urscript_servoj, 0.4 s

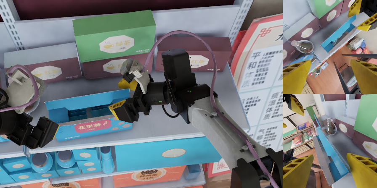R joints 12 101 76 -17 -54 -23, 409 -27 172, 26 88 -40, 90 -37 -22, 80. L joints -4 85 93 -67 20 28, 345 167 236, 45 -38 -81, -62 -78 2, 94. Camera 15 -4 856, 50 -11 -86, -14 -99 4
servoj([0.2076, 1.7699, 1.3286, -0.2991, -0.9387, -0.3984]) # right
rq_move(39) # right
servoj([-0.0749, 1.4893, 1.6149, -1.1660, 0.3485, 0.4968]) # left
rq_move(2) # left

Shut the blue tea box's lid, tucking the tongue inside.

servoj([0.2288, 1.7347, 1.3049, -0.3714, -0.8620, -0.5593]) # right
rq_move(40) # right
servoj([-0.0606, 1.4882, 1.6500, -1.1930, 0.3811, 0.5352]) # left
rq_move(0) # left
